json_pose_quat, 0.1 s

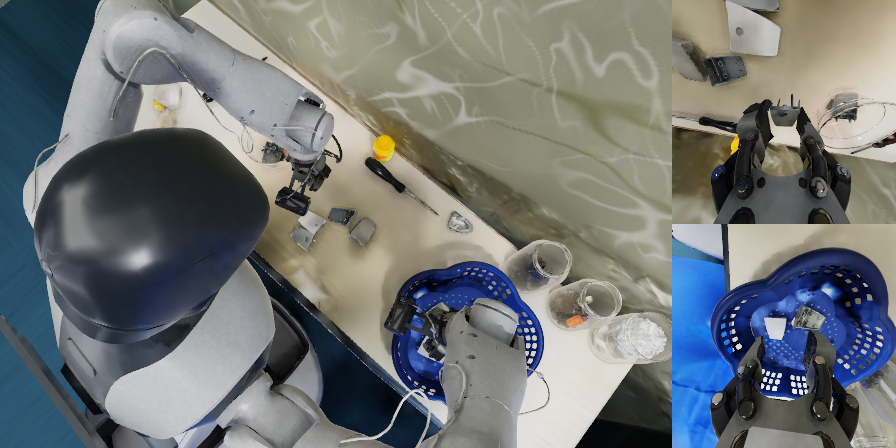R 322 -312 101, -6 16 -98, 94 35 0, 54. L 370 125 85, -1 -1 -100, -39 92 -1, 32. Camera 125 -229 1137, 19 21 -96, 73 -68 0
{"right": {"position": [0.322, -0.312, 0.101], "rotation": [0.071, -0.568, -0.819, -0.052], "gripper": 0.054}, "left": {"position": [0.370, 0.125, 0.085], "rotation": [0.008, 0.201, -0.979, 0.005], "gripper": 0.032}}

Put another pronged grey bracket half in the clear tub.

{"right": {"position": [0.326, -0.278, 0.104], "rotation": [0.062, -0.562, -0.823, -0.043], "gripper": 0.055}, "left": {"position": [0.372, 0.161, 0.094], "rotation": [0.015, 0.226, -0.974, 0.006], "gripper": 0.000}}
